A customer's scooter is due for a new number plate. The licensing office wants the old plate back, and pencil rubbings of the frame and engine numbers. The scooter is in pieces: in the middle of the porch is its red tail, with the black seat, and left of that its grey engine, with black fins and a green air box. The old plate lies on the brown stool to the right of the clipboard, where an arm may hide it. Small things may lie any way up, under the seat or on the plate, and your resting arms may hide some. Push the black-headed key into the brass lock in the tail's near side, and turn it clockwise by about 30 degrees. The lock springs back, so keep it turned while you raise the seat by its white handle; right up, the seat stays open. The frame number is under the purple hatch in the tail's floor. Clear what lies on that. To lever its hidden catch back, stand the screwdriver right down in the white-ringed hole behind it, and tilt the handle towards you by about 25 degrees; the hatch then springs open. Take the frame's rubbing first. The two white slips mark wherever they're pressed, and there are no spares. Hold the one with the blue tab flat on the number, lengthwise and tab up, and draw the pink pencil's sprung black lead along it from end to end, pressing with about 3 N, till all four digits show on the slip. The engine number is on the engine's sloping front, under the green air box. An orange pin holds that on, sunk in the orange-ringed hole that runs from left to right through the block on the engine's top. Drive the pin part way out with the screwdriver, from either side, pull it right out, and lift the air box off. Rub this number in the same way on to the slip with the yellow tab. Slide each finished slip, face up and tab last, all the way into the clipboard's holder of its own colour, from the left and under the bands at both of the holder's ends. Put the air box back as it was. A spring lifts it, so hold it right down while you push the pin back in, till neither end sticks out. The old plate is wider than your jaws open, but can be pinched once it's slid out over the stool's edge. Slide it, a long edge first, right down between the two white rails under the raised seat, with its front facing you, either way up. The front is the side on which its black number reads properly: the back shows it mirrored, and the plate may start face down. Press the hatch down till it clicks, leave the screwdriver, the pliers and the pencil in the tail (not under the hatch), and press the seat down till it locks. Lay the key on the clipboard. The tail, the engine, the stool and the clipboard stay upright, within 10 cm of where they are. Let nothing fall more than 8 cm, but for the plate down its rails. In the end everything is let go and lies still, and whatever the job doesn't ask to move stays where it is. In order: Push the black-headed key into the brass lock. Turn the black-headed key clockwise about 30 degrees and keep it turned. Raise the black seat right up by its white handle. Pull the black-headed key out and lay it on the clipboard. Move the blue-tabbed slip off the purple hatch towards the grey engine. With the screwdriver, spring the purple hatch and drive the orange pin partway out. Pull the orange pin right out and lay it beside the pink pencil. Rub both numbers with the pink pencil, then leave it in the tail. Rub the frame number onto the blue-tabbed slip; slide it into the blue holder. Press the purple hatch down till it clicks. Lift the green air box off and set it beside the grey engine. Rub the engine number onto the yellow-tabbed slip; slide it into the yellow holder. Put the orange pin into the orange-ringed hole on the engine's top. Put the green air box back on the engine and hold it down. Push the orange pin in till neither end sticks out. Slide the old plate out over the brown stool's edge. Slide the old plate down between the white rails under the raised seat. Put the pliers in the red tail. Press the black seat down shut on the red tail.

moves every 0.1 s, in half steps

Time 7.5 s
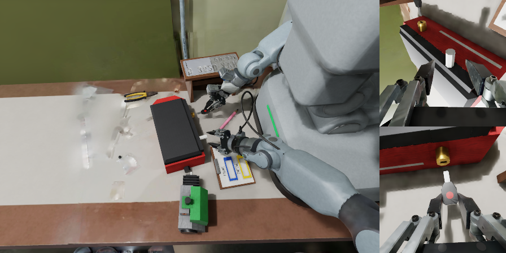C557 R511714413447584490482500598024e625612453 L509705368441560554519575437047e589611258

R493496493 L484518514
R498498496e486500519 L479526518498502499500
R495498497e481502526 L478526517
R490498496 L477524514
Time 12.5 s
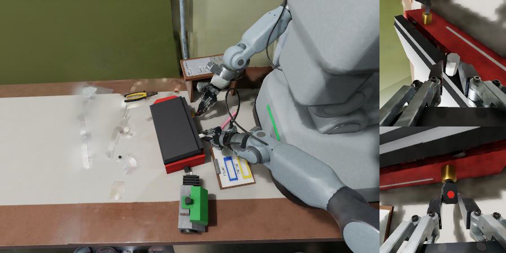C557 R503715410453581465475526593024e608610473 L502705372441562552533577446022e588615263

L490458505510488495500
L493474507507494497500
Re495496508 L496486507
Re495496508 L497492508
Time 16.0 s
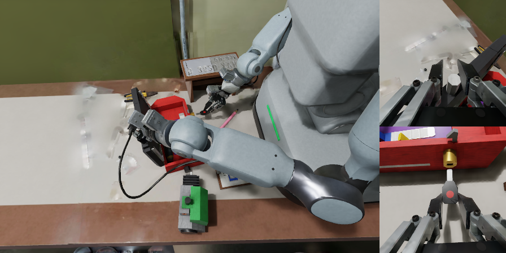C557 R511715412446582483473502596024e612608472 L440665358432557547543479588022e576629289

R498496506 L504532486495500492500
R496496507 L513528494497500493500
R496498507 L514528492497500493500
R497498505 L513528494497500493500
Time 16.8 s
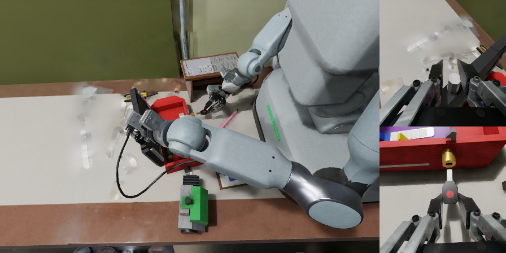C557 R511714412446582483473501596024e612608473 L440666357432557546542480588022e575628287

L514528492497500493500
L513528494497500493500
L513528494497500493500
L514528492499502494500
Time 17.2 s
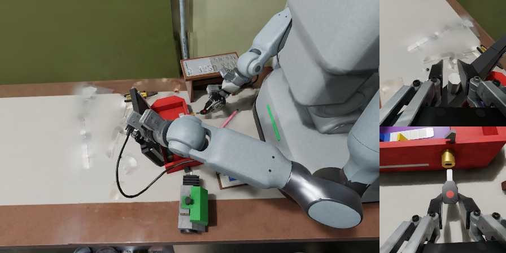C557 R511714412445582484473501596024e612607473 L440666357432557546542480588022e575628287

L516528493499502494500
L514528492497500493500
L513528494497500493500
L513528494497500493500
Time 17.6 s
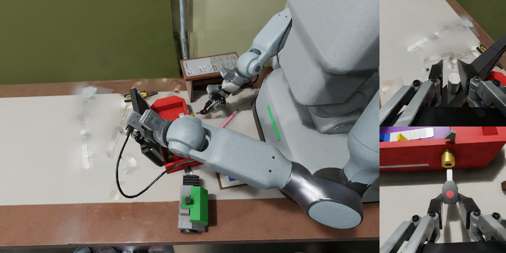C557 R511714412445582484473501596024e612607473 L440666357432557546542480588022e575628287

L513528494497500493500
L514528492497500493500
L516528493499502494500
L515528495499502494500
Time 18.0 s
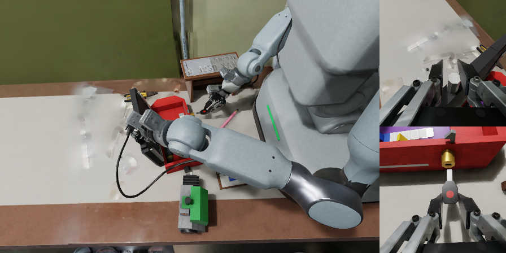C557 R511714412445582484473501596024e612607473 L440666357432557546543480588022e575628287

L513528494497500493500
L513528494497500493500
L514528492497500493500
L514528492499502494500
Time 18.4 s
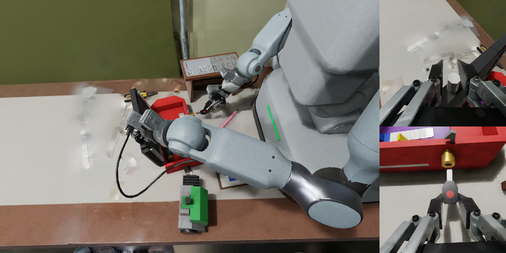C557 R511714412445582484473501596024e612607473 L440666357432557546542480588022e575628287

L513528494499502494500
L514528492497500493500
L514528492497500493500
L513528494497500493500
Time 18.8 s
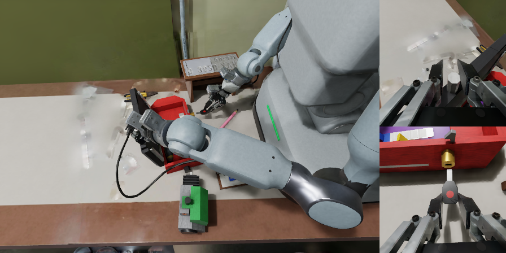C557 R511714412445582484473501596024e612607473 L440666357432557546542480588022e575628287

L513528494497500493500
L514528492497500493500
L514528492499502494500
L513528494499502494500
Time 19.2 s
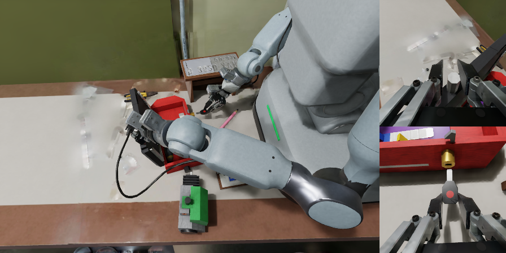C557 R511714412445582484473501596024e612607473 L440666357432557546543480588022e575628287

L514528492497500493500
L514528492497500493500
L513528494497500493500
L513528494497500493500
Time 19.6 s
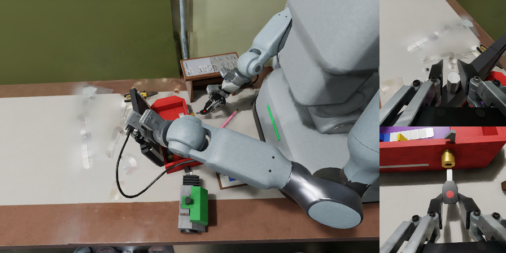C557 R511714412445582484473501596024e612607473 L440666357432557546542480588022e575628287

L514528492499500494500
L514528492499502494500
L514528492497502493500
L514528492497500493500
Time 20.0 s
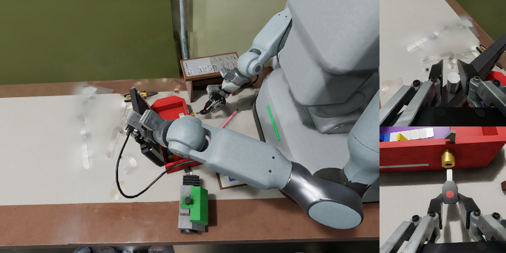C557 R511714412445582484473501596024e612607473 L440666357432557546543480588021e575628287

L513528494497500493500
L513528494497500493500
L514528492499500494500
L514528492499500494500
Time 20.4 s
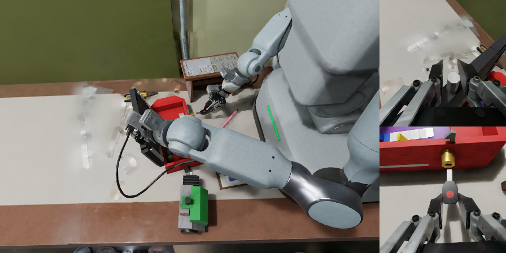C557 R511714412445582484473501596024e612607473 L440666357432557546542480588021e575628287

L514528492497500493500
L514528492497502493500
L513528494497502493500
L514528492497500493500
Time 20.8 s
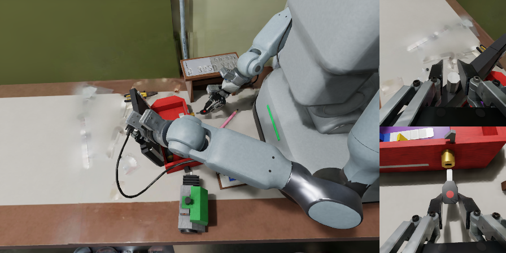C557 R511714412445582484473501596024e612607473 L440666357432557546543480588021e574628287

L514528492499500494500
L513528494499500494500
L514528492497500493500
L514528492497500493500
L514528492497502493500
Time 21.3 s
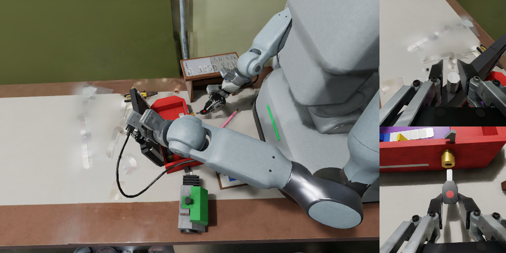C557 R511714412445582484473501596024e613607473 L440666357432557546542480588021e575628287

R504490500 L513528494499500494525
R509480501 L511528493499500494525
R534464491501504491490 L520514487499500494517e504488467
R557450481501506484490 L525496483e507482452
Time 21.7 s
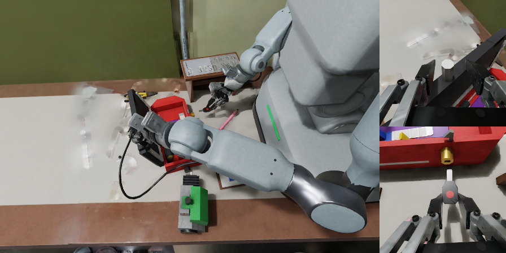C557 R516709413449585486475501597024e614606473 L442667356433559545541479589045e576627283

R562460432498492480490 L541478472497506501500
R561482396499480478490 L557468470497512501500
R547504373497460486490 L566484473491538511500
R534518368496442495490e401534525 L569496484486564522500e487398355
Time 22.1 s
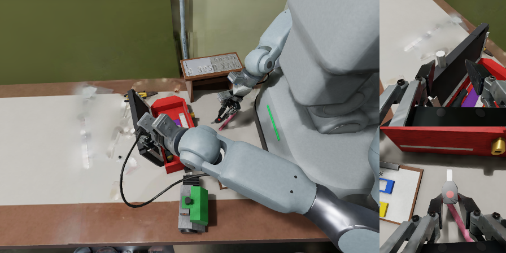C557 R527707392463590476455505589024e610608472 L453660353439555557560486579045e579618268

R528538388499428502490e367528539 L570528487478572524493e470398379
R528550399501420506490 L566542492473572528493
R528560425503426507490 L562560503469570530491
R525564442503434507490 L555572506465566530494
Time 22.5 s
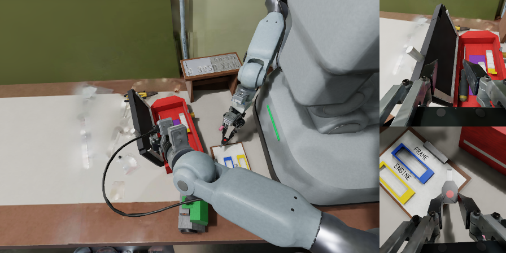C557 R531716372477588459415502553024e587613476 L466667354461556573592518536037e571604253

R515562476503464502490 L551582516462566530492
R504556498503490499490 L545588519459564531494
R506538502e482508491 L542598524459562528492
R505524503e483504497 L542602524459564528495
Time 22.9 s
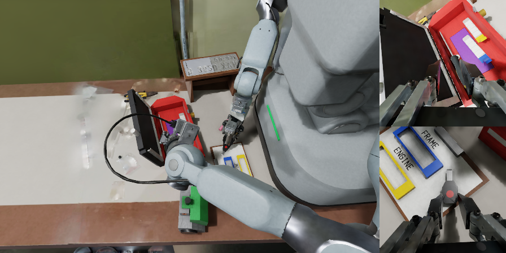C557 R533725370481589458410501544024e579616474 L474684360480570569587545481028e560604256

R500510500 L542606519460564527495
R501506503 L543608515461566525500
R503502499500500500518 L546608503465568525500
R503502499500500500518 L545604493470568526500e464514539
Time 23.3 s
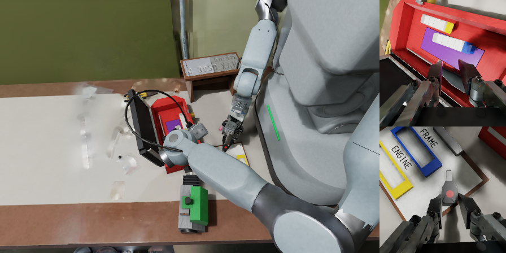C557 R532725370480589458410501544030e578616474 L482703365494583556552550431025e549606264

R503502499500500500515 L537580483480550516500e480508525
R503502499501500498505 L528554485490532508500
R503504499e486498503 L509532478492514505500
Re486498503 L503516483
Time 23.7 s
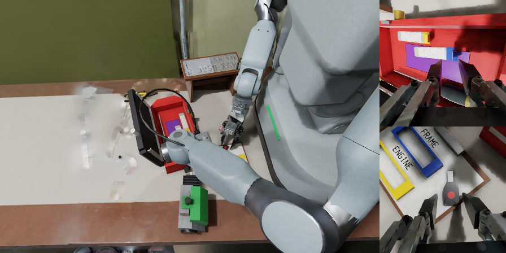C557 R532725370481589458410501544039e577616474 L487711364500586551532548419025e546607267

L501508487
R502502504 L502510485
R503502502 L502510485
L502510485
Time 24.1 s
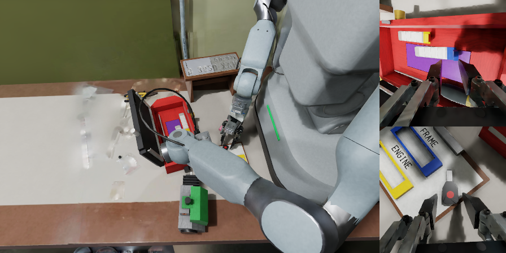C557 R532726370481589459410501544039e576616475 L486711364500586551532548419025e546607267

L502510485
L502510485
L501508487
L501506491
L502504497
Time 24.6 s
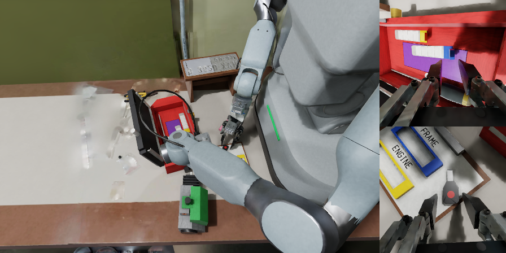C557 R533726370481589459410501544039e576616475 L486712363500587550533547418025e546607267

hold
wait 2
L504510500
L505520503
L506532513500502500500
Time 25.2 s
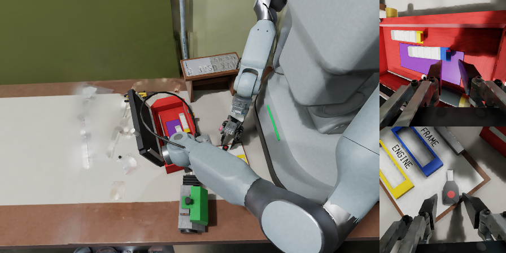C557 R533726370481589459410501544039e576616475 L487715363500587550533547418025e546607268

L503536521
L503528518
L501520510
L498510506e487496506
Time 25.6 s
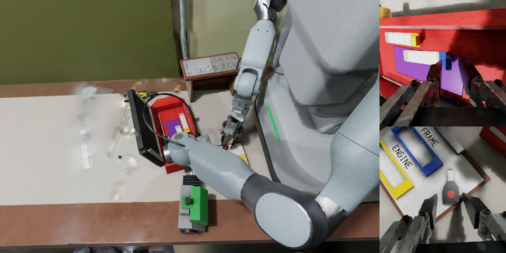C557 R533726370481589459410501544039e576616475 L488720366500587550533547418025e545610272

L500504504e489494502
L496498502499500502476
L497498501499500502476
L501498503500500500486
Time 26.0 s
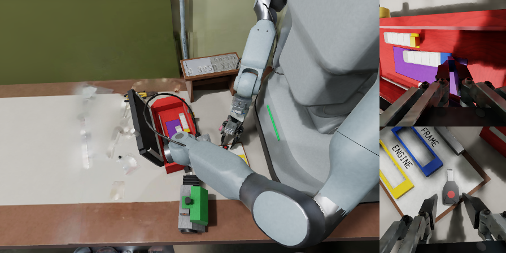C557 R533726370481589459410501544039e576616475 L487721366500587549533547418008e544609272

L499498502500500500493
L498498503500500500493
L498498503500500500493
L498498503
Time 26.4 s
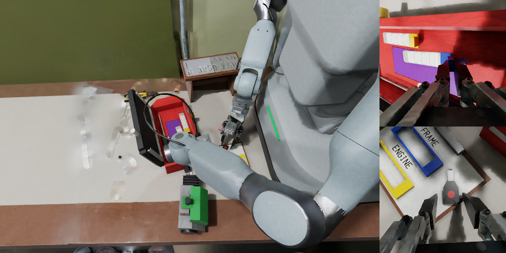C557 R533726370481589459410501544039e576616475 L488721366500587549533546418008e544609272

L498498503
L498498503
L498498503
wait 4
R501488503 L500490500
R501478506 L500480500
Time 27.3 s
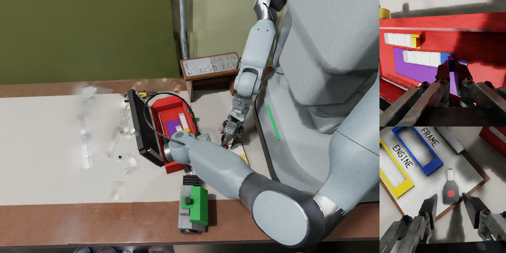C557 R533725370481589459410501544039e577615475 L488720366500587549533546418008e544609271

R483446508494512506500 L497460501
R466422512491522511500 L497446501
R453422525487546509500 L496438502
R446430537485568505500 L498438503
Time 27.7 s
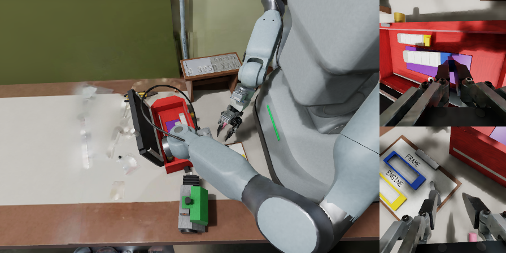C557 R525712376466585461425500566039e586611479 L488710366500587549533546418008e544605267

R447440554487574506500 L499430490505500503493
R446440556486574510500e580494482 L501420479507498504493
R437440559486564522500e565492484 L518422452505496503493
R429440557487554532500 L537424441508494503493
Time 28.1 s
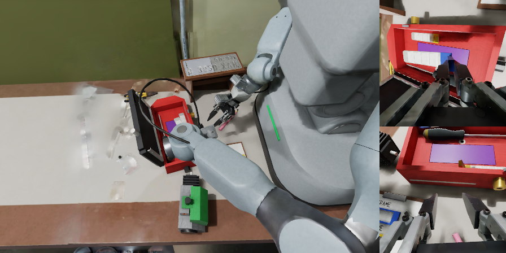C557 R515701386443578474461502592040e600610476 L489697361498586552534549420008e548600258

R447460542492532528500 L556438429504492500493
R466478524493512522500 L569446432502492497493
R484492514498504511500 L576454437500494496493
R497500508 L576462432498494496493
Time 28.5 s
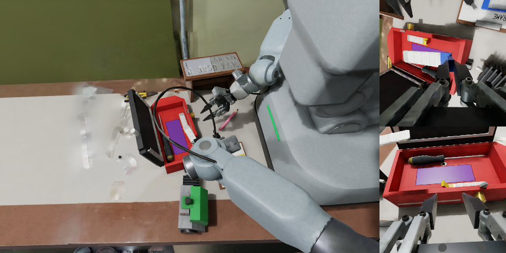C557 R507695391428566480476502597040e605610475 L503685342496586551541548423008e564586242

L580476430498492496493
L581486428498492496493
L580506425496496495493
L577522426494498494493
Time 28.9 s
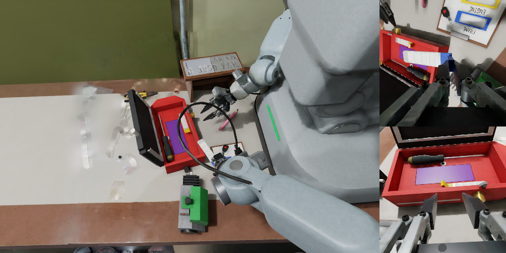C557 R507695392428566481476502597040e605610475 L518684326495587549546545424008e577573234

L564552432494500494493
L549574437
L524596451498504499493
L503610462497506501493
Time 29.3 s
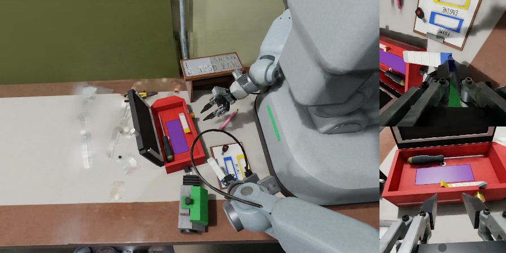C557 R507695392428566481476502597040e605610475 L524700316497588548544544422008e579573234

L482610484500508504493
L474610488500508504493
L477594492499506502493
L485580490500504500493e482556532
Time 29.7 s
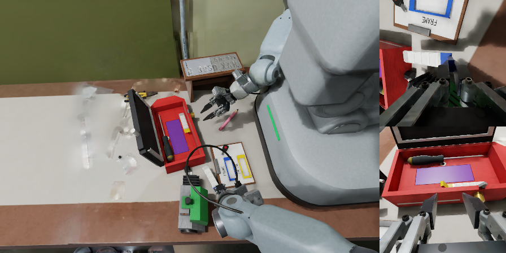C557 R507695392428566481476502597040e605610475 L519719315497587548538546420008e573586240

L495562490e492540523
L501550491
L503534495
L506526499
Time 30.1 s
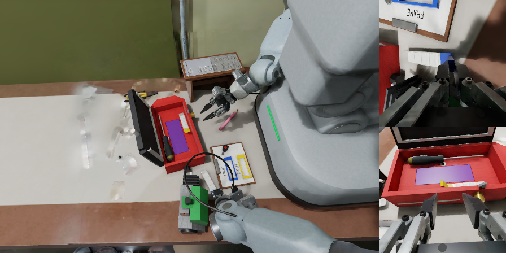C557 R507695392428566481476502597040e605609475 L518728314497587548538546420008e572592244

L507518497
L507512497
L506506499
L506502502
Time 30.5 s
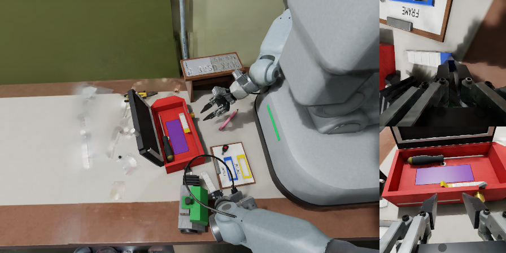C557 R507695392428566481476502597040e605609475 L518730314497588548538546420008e571594244

L506502502500500500515
L506502502500500500515
L505500503500502500513e494496498
L503500502e492494497
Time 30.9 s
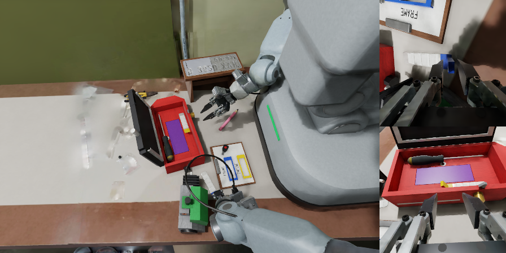C557 R507695392428566481476502597040e605609475 L519730314497588548538545419021e571593244

hold
hold
hold
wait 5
L502488494
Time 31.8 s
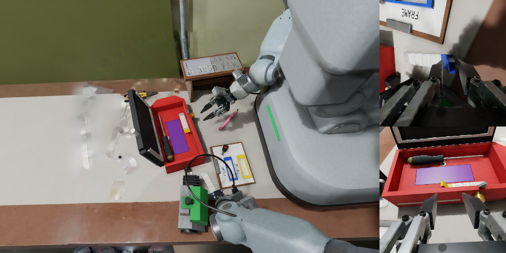C557 R507695392428566481476502597040e605609475 L519730314497588548538546419022e571592244

L502478489
L501456477
L499436471
L481408493514490504500
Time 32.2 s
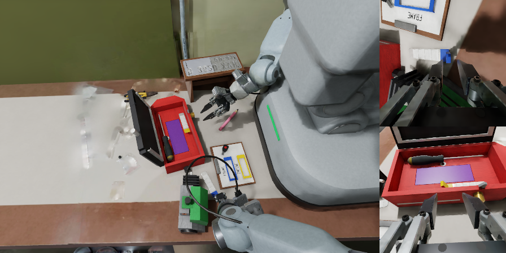C557 R507695392428566481476502597040e605609475 L519720309496587550539547421022e574585239

L471390527529480506500
L459398557533470507500
L453410579533462504500
L446430601531456500505
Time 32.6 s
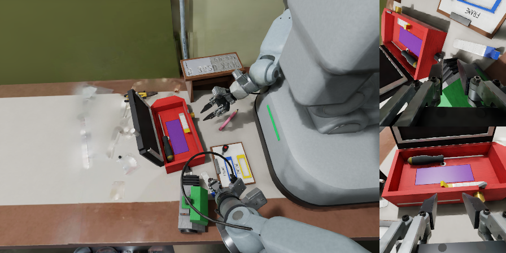C557 R507695392428566481476502597040e605609475 L509700322478573565555564446023e579579236

L438448605527452498505
L439474615520450494506
L436492616515448491500
L437508619513450487500
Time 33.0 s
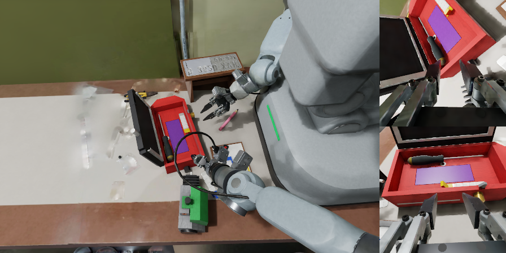C557 R507695392428566481476502597040e605609475 L494696343456566560572566481029e577591243

L434520612510452485500
L430532607506454483500
L429540602506454480500
L426550591504458474500e465600627
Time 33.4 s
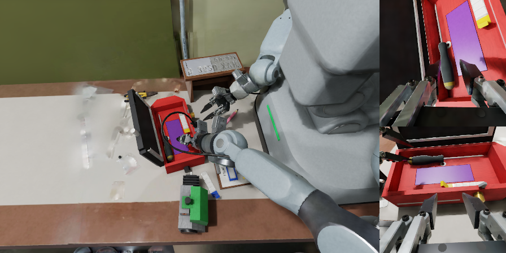C557 R507695392428566481476502597040e605609475 L480703366447571546583555510029e570613262

L426556583503462469500e457584636
L437544555502472475500
L453530534502482482500
L473520505499490490500
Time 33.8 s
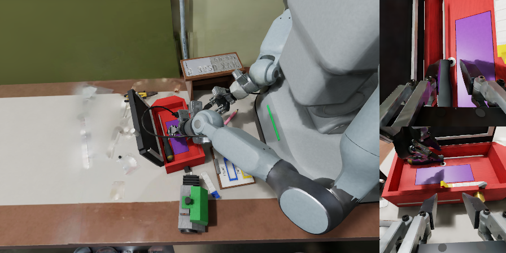C557 R507695392428566481476502597040e605609475 L470710377452578539587541526029e563623281

L490506501
L500504496
L501502498
hold
L495508497502500497500
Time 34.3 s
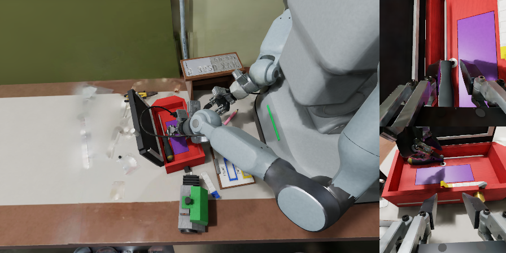C557 R507695392428566481476502597040e605609475 L469711377452579539588540527029e562623282

L490514494
L479524489500500496500
L477532492502500494500
L479532492
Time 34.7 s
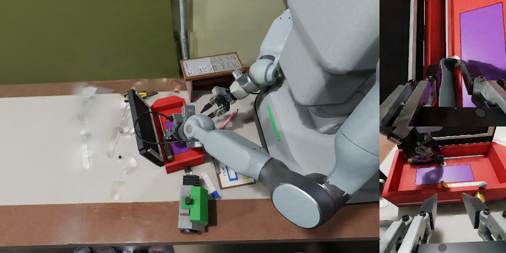C557 R507695392428566481476502597040e605609475 L466716376455580540589537527029e559623284

L487530494
L496520500
L498514499
L500508500
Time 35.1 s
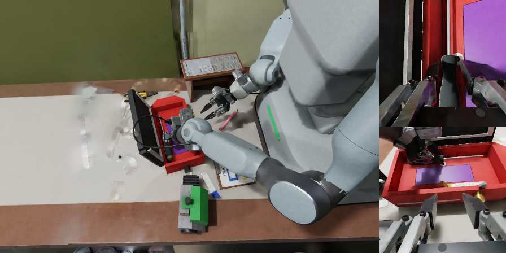C557 R507695392428566481476502597040e605609475 L465719375455580539589537527029e558624286

L502504501
L502502501500500500471
L502502501500500500471
L503504502501502498474
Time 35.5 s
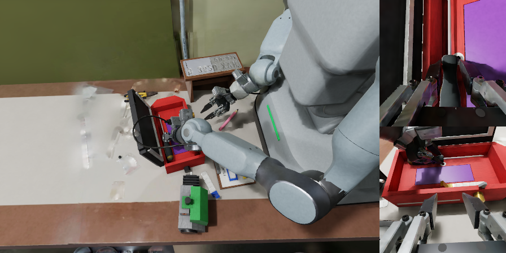C557 R507695392428566481476502597040e605609475 L464720375455580539589537527027e558624286

L503504502501502498474
L503504502500500500474e508504505
L503504502e508506505
L503504502
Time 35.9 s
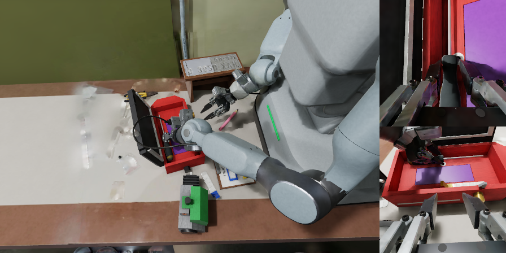C557 R507695392428566481476502597040e605609475 L464720375455580540589537527027e559624286

L503504502
L503504502
L503502502
L503502502
L503504502
L503502502
L503502502
L503504502
L503502502
L503502502
L503504502
L508490503
L514476504
L521446508499504502490
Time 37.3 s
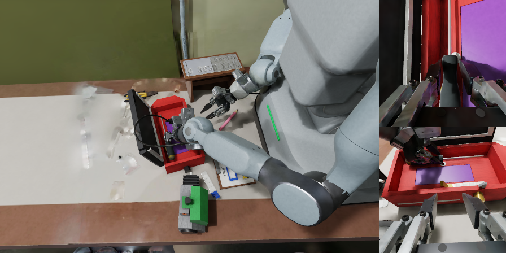C557 R507695392428566481476502597040e605609475 L467717375455581539589537527027e560623284

L523422512500506504490
L514406516488526523490
L504402512474546541490
L500406512470556547490
